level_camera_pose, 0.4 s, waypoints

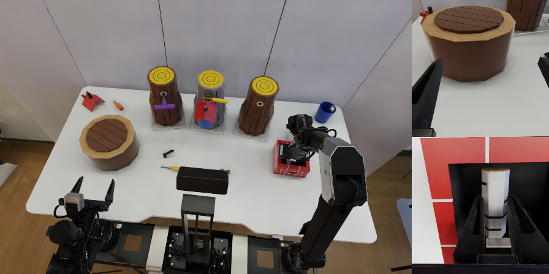R 333 828 462, 5 96 28, 99 0 -17, 23. L -323 742 314, 8 1 100, 100 -1 -8, 96. Camera 865, 2 83 55, 100 -3 0
R583707366505596528599500483023 L419686328508501600600499492096

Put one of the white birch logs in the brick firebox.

R583708365505596527599500483000
